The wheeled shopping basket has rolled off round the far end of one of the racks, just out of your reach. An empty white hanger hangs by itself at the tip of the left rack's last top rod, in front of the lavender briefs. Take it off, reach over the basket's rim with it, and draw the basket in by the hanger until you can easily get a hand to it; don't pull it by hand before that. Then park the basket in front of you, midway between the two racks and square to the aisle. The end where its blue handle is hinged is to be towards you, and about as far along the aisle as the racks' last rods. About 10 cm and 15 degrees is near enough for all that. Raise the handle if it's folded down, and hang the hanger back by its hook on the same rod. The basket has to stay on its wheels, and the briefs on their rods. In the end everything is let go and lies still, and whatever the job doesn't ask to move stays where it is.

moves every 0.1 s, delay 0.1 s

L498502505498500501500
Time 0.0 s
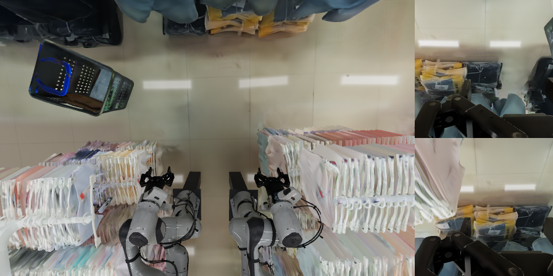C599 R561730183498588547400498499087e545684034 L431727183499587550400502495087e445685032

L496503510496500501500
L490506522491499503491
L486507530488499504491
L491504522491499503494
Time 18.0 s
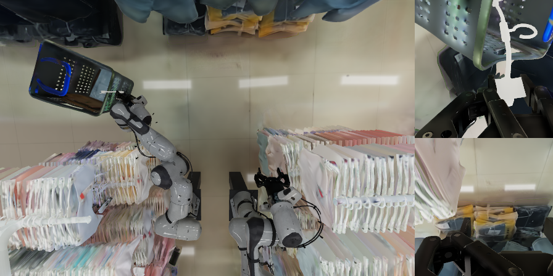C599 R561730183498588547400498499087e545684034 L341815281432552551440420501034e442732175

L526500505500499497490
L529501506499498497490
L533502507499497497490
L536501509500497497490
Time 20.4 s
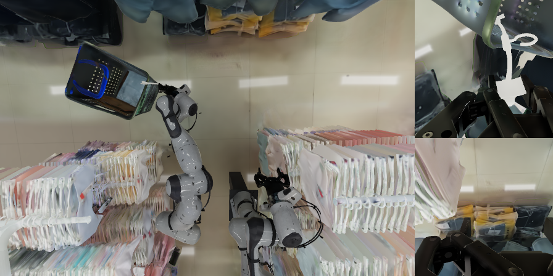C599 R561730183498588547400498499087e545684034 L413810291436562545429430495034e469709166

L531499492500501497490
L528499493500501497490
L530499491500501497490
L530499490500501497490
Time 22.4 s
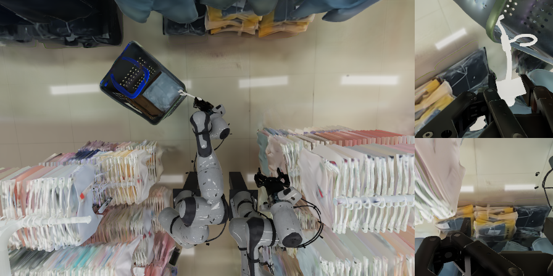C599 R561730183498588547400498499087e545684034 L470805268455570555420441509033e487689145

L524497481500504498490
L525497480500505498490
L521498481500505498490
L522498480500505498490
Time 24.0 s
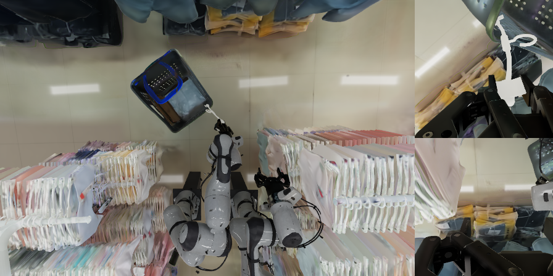C599 R561730183498588547400498499087e545684034 L507803234481575563422450536033e488675123

L508499491500503499490
L506499492500503500490
L508498489500503499490
L507497492500502499490
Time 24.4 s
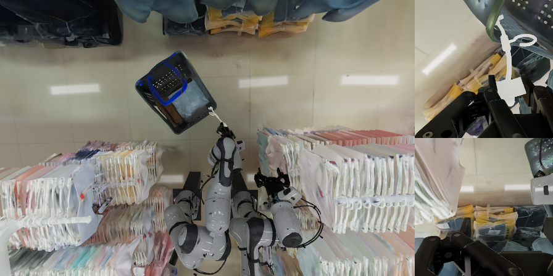C599 R561730183498588547400498499087e545684034 L510802230485576564423451540033e488673121

L508498493500503499490
L506499494
L505499494500502499490
L505498494
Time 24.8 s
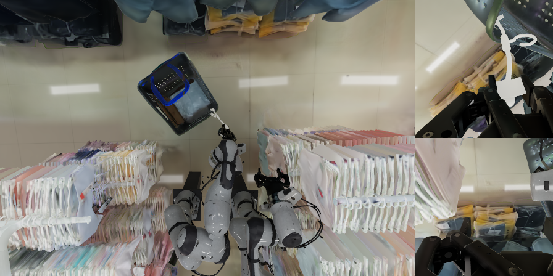C599 R561730183498588547400498499087e545684034 L513802227487576564424451543033e487672120

L506498494
L505499496500501499490
L503499498
hold
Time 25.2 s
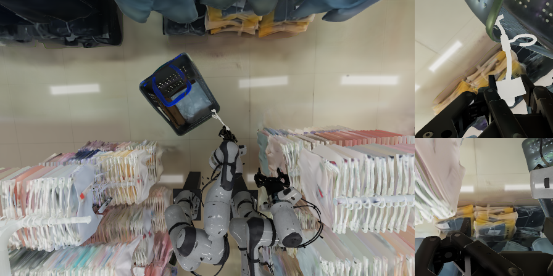C599 R561730183498588547400498499087e545684034 L514802225489576564424452544033e486671119

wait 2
L500497502
L499495503
L498487505
L496481506
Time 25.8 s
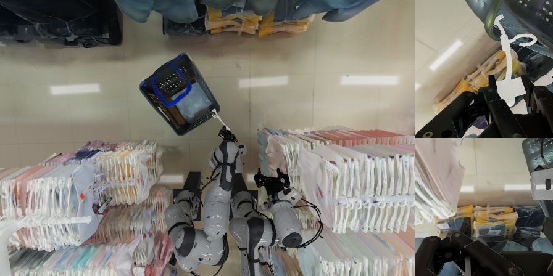C599 R561730183498588547400498499087e545684034 L514800225490576564424453544033e484670119

L493471506
L490466504500499501490
L482464502499494500490
L474466501498490500490
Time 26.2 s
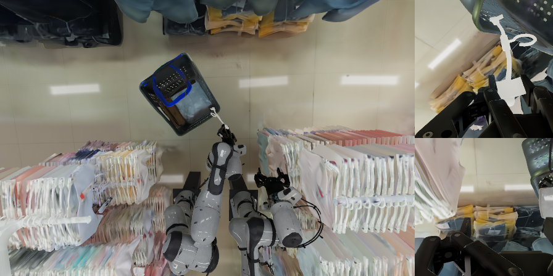C599 R561730183498588547400498499087e545684034 L511788228489576564423453542033e473665116

L465467498497487502490
L460467495497484503490
L463465488495483504490
L467462484494483505490
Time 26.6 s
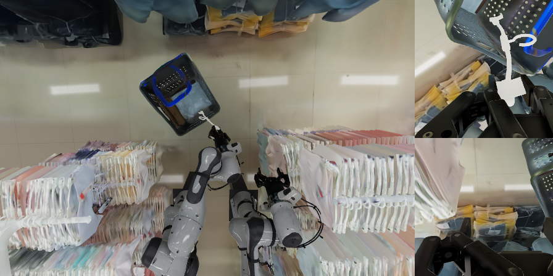C599 R561730183498588547400498499087e545684034 L496773226474578557416453527033e454660111

L471459481494483507490
L473458480494483508490
L476459479494484509490
L476458479493484509490
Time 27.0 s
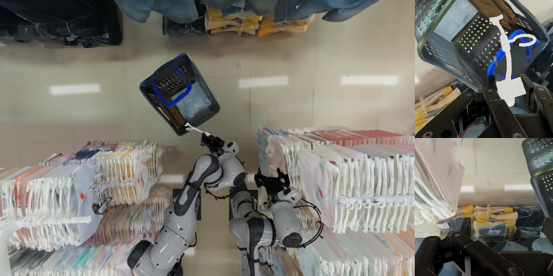C599 R561730183498588547400498499087e545684034 L483756218454579541416446509033e442659106

L477458478493484509490
L476457478493484508490
L477457479493484509490
L477458479492485509490
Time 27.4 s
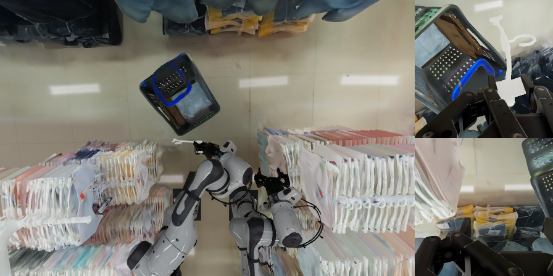C599 R561730183498588547400498499087e545684034 L472738209437575520423437495033e442658105

L479459480492485509490
L479460480492485509490
L477460481492485509490
L477460481492484509490
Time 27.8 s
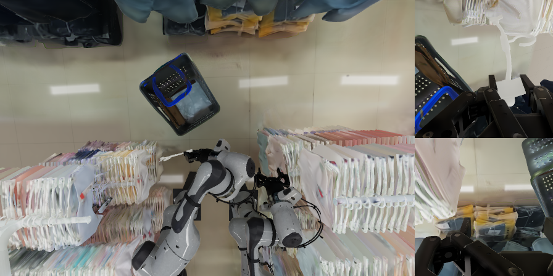C599 R561730183498588547400498499087e545684034 L462721199426567496434426487033e447658106

L477460482492485509490
L477461484491485509490
L475462485491485509490
L474462487492485509490
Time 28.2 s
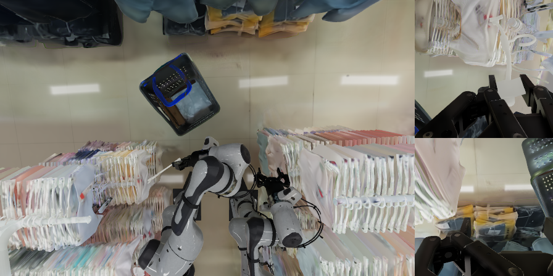C599 R561730183498588547400498499087e545684034 L451704191422555471448416483033e454659109

L473463488492485509490
L472463489491485509490
L470465491491485509490
L469466493492485508490
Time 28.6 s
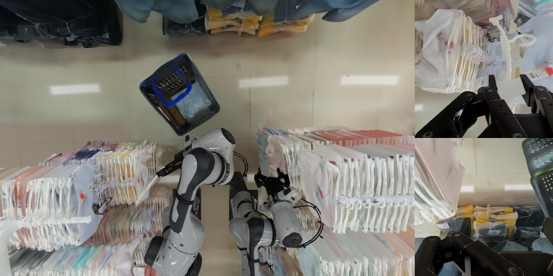C599 R561730183498588547400498499087e545684034 L439689185425539447464408483033e459661115

L467467495492485508490
L465468497491485508490
L463470500490485508490
L462471502491485508490
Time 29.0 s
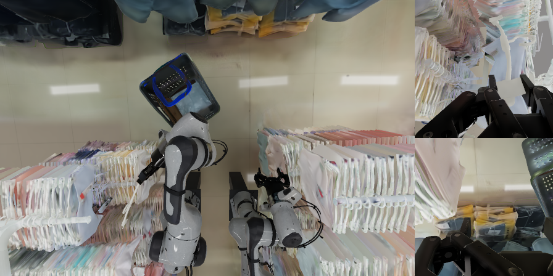C599 R561730183498588547400498499087e545684034 L423676182436523427478403489033e463664123

L465477503493487506490
L474484504495491504490
L482488504496494503490
L486490503497495503490
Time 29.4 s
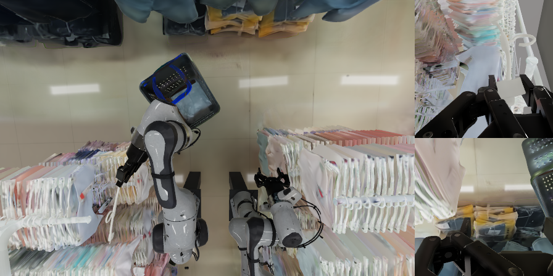C599 R561730183498588547400498499087e545684034 L409667182448511415488401495033e464669132

L487494503498496502490
L489496503
L492496502499499500490
L494497501499498501490
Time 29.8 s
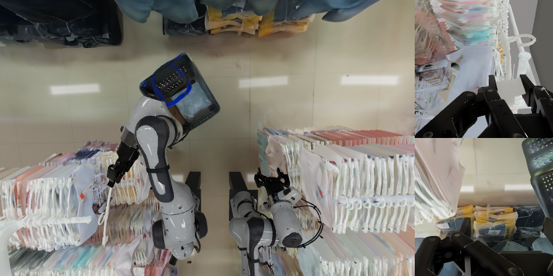C599 R561730183498588547400498499087e545684034 L403665183452507413490401497033e463671136

L494498502
L494499503
L495497502499499500490
L495497501
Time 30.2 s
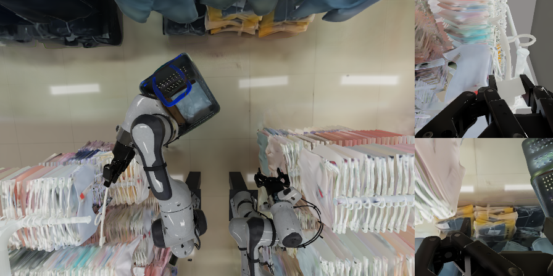C599 R561730183498588547400498499087e545684034 L400664183453506412491400498033e463672138

L496499502499499501490
hold
L502500501
hold
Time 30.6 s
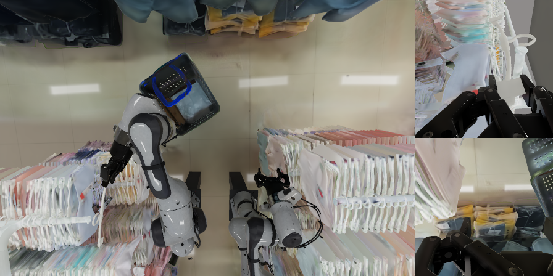C599 R561730183498588547400498499087e545684034 L399663183454505411492400499033e462672139

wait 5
L499499500
L497499500
L493499500
L489500500
L486500500
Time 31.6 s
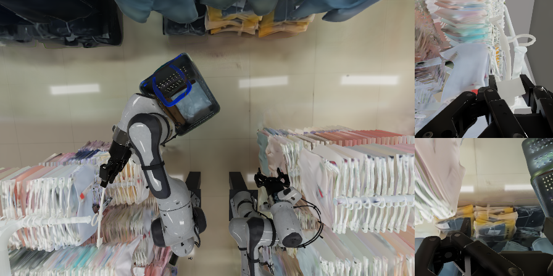C599 R561730183498588547400498499087e545684034 L398663183454505411492400499033e462672139

L484500500
L485500500
L487501499
L490501499
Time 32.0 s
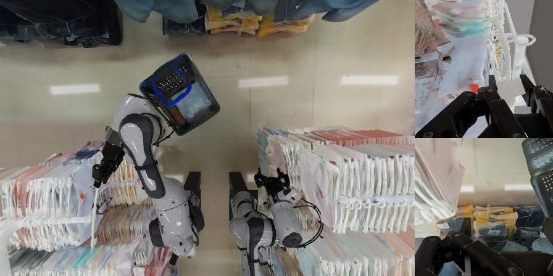C599 R561730183498588547400498499087e545684034 L392663183454505411492400499033e460672139

L494500500
L495501500
L494502499
L492503499
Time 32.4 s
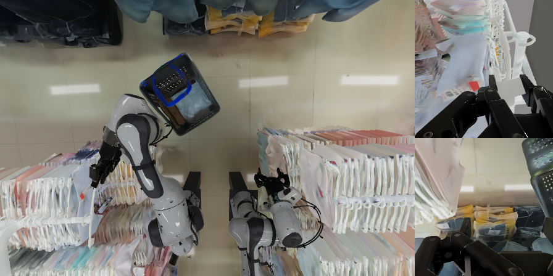C599 R561730183498588547400498499087e545684034 L390663183454505411492400499033e460672139

L493505499
L496506500
L499505500
L499503500
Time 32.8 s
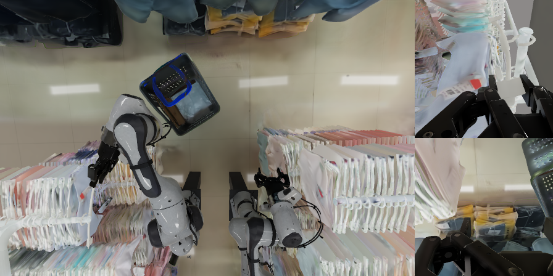C599 R561730183498588547400498499087e545684034 L388665182454504411492400499033e459672139

hold
hold
hold
hold
hold
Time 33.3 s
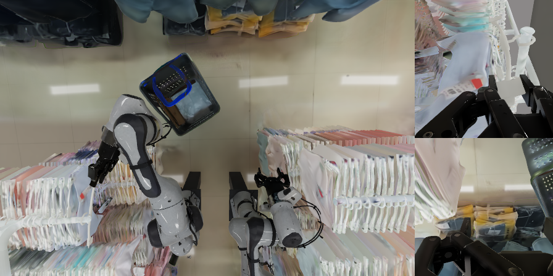C599 R561730183498588547400498499087e545684034 L387665182454505411492400499033e459672139

hold
hold
L501500500500500500528
L501500501500500500528
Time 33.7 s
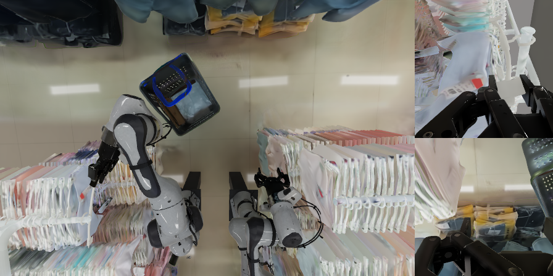C599 R561730183498588547400498499087e545684034 L387665182454505411492400499033e459672139

L501500501500499500528
L501499502500499500520
L504499502500499500511
L507499503499498500500
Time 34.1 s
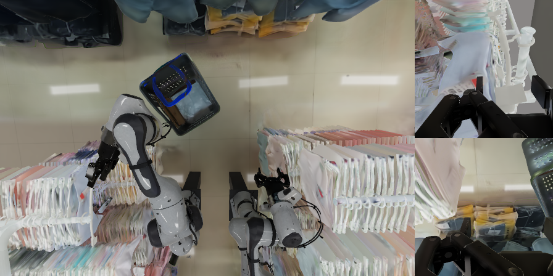C599 R561730183498588547400498499087e545684034 L388665183455505411492400499061e459673140

L516499502499495500500
L522498502499492500500
L528500504499491500500
L529502505499491500500
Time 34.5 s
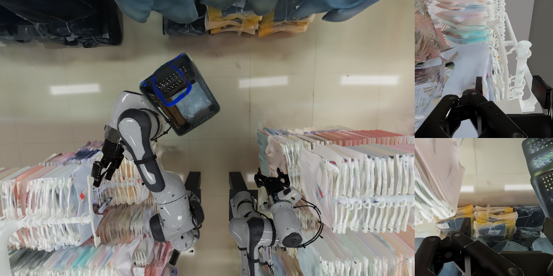C599 R561730183498588547400498499087e545684034 L395665183462504408492400499062e460676144

L522514511499497500500
L513523515499502500500
L503530517500507501500
L496530517500510501500
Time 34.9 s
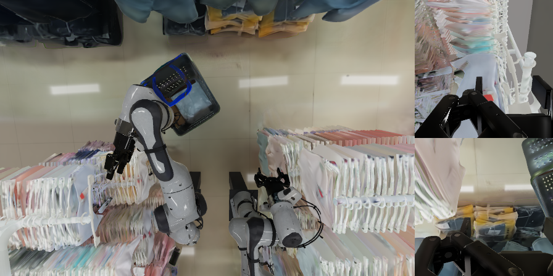C599 R561730183498588547400498499087e545684034 L402672188463502407492400500062e463681149

L493530517500511501500
L498517508500506501500
L497518509500506500500
L495524514500510500500
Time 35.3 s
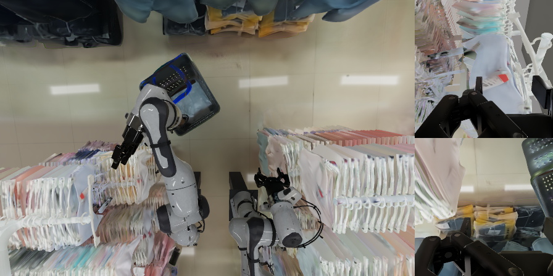C599 R561730183498588547400498499087e545684034 L400682194452502412494400502062e465681148

L495532517499512501500
L498520509499507501500
L496519510500507499500
L495523514501510499500
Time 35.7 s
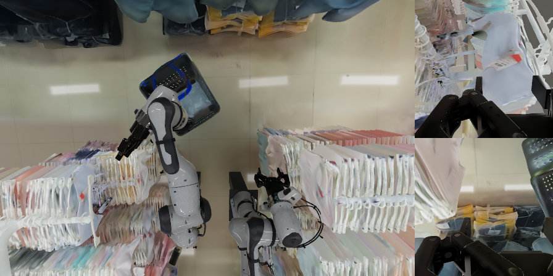C599 R561730183498588547400498499087e545684034 L398693200440501420494400503062e467680146

L497532517500512500500
L499521510499507501500
L497518511500507500500
L495522515500510499500
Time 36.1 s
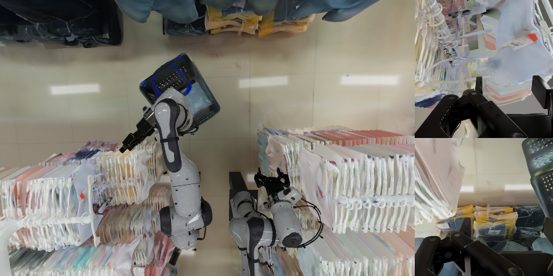C599 R561730183498588547400498499087e545684034 L397703206430502429494400504062e468679145

L497531517499512499500
L499520509499507500500
L498518510500507499500
L498523515500510498500
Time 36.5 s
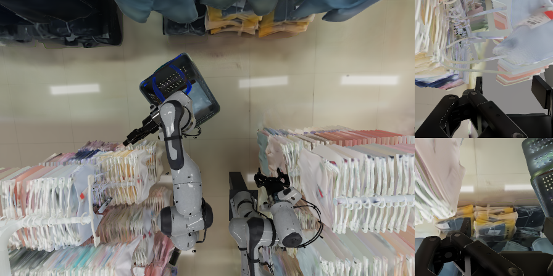C599 R561730183498588547400498499087e545684034 L396714212421503439493400505062e469678144

L498531518499513499500
L499519510499508501500
L499517510500507499500
L500523515500510497500
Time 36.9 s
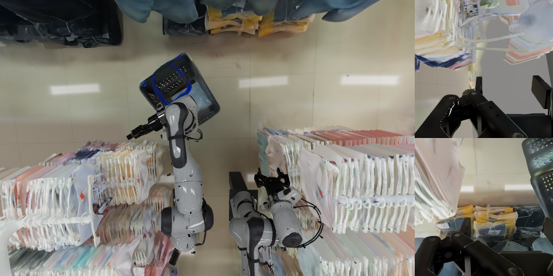C599 R561730183498588547400498499087e545684034 L396723217414503450493400506062e469677143

L500531518499513497500
L499518508499507500500
L500516509500507499500
L502522515500510497500
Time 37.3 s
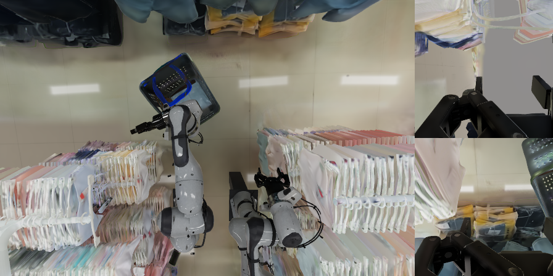C599 R561730183498588547400498499087e545684034 L396734223407507463490401507062e469677142

L503531517499513497500
L502530515499512497500
L503528517499512496500
L504526515500511496500
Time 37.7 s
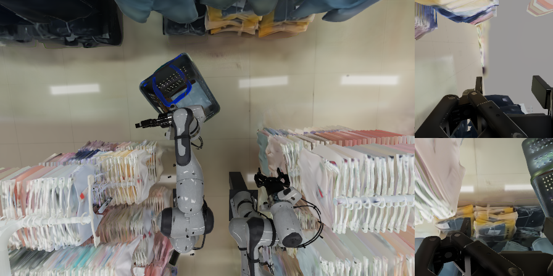C599 R561730183498588547400498499087e545684034 L398746231403512480485402510062e469676141

L505527515500512496500
L506529516499513495500
L505525514499511496500
L506525513499511495500
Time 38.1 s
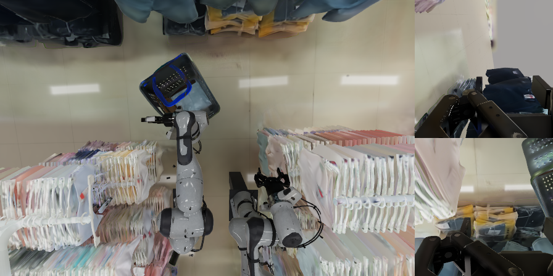C599 R561730183498588547400498499087e545684034 L401758237402519497480403514062e469676141

L508527515498512494500
L507524513498511495500
L507523513499510495500
L512526515499512493500
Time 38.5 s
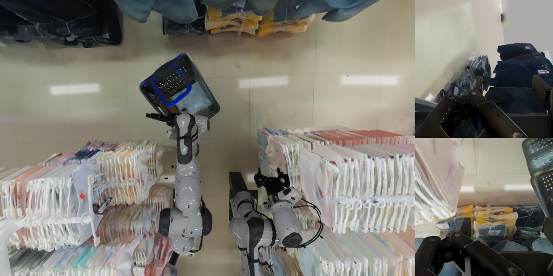C599 R561730183498588547400498499087e545684034 L404769243405528513475405519062e468676141

L510523512498510494500
L509522511498510494500
L513525514498512493500
L511522511498510494500
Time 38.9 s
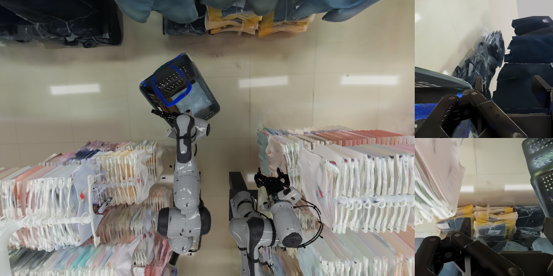C599 R561730183498588547400498499087e545684034 L410780249412538527468409525062e467676142

L511521510498509494500
L516523514497511492500
L512520510498509494500
L511520509497509494500
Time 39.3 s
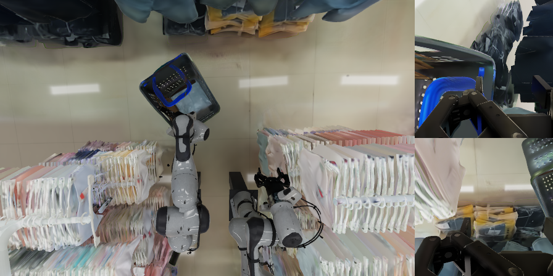C599 R561730183498588547400498499087e545684034 L417789254422549539462413533062e465676143

L519523512497511491500
L514519510497509493500
L512518510497508493500
L521521511496511491500
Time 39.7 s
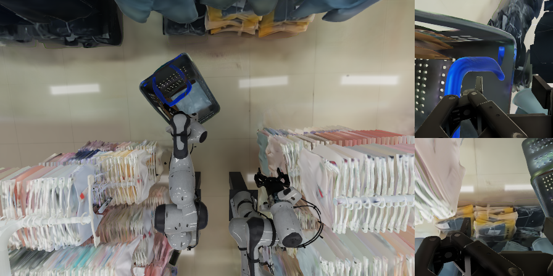C599 R561730183498588547400498499087e545684034 L423797257434559546457419541062e463678145

L515517509497509493500
L511515508497507494500
L517515508497508493500
L518516508497508493500
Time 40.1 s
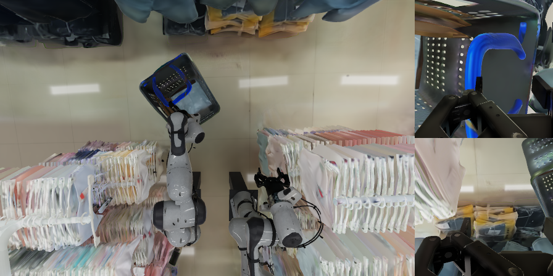C599 R561730183498588547400498499087e545684034 L432804261448568551454427550062e462680148

L506510505498504497500
L506507504498504497500
L508507503498504496500
L507509503497504496500
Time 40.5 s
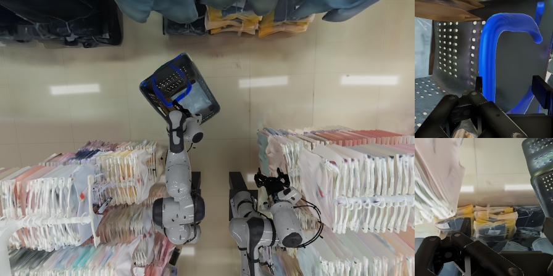C599 R561730183498588547400498499087e545684034 L437808262457573553452432555062e461682151

L504508504498503498500
L505506504498503498500
L505505503499503498500
L503505503499502498500
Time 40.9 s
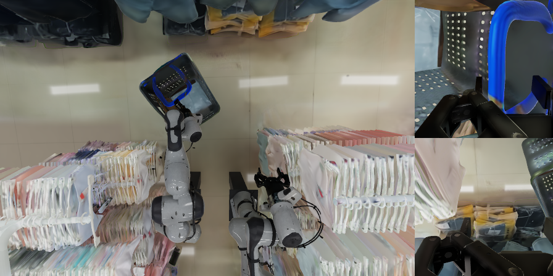C599 R561730183498588547400498499087e545684034 L440811263463576553451436559062e459683152

L503506503499502498500
L503506502498502499500
L500504502
L498501501
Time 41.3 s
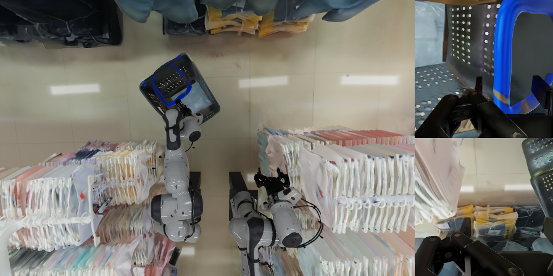C599 R561730183498588547400498499087e545684034 L442812264467578553450438561062e459684153

L498501501
hold
L498501501
hold
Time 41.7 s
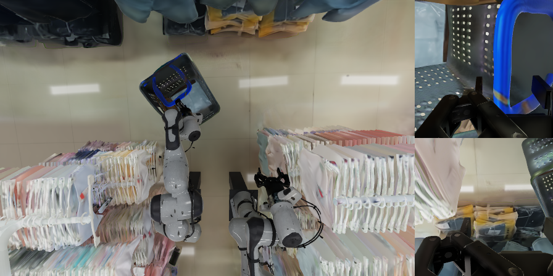C599 R561730183498588547400498499087e545684034 L442812264467578552451438561062e458684153

hold
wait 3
L499504502
L497507505
L494514510
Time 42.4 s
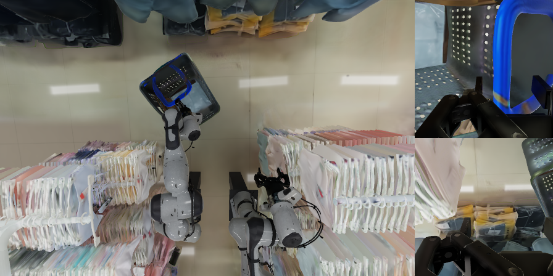C599 R561730183498588547400498499087e545684034 L441813265466578552451438562062e458686154

L493519514501501500500
L492523517
L493523518
L493518515
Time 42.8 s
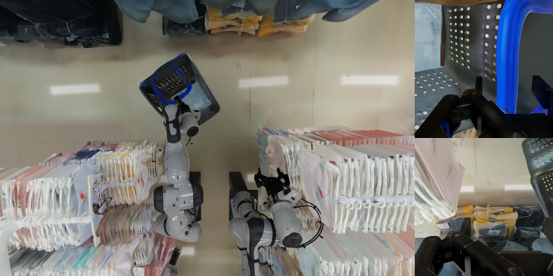C599 R561730183498588547400498499087e545684034 L438822270466578553452438562062e458693160

L494514512
L497509507
L499506506
L500502502500500499460
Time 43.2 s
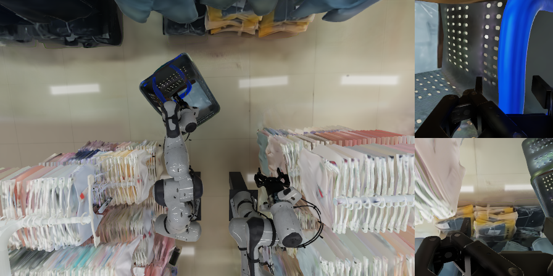C599 R561730183498588547400498499087e545684034 L435827274466578553452437561062e457699164

L500499500501500499460
L501498499500500500460
L502498499500500500460
L502497499500500500462
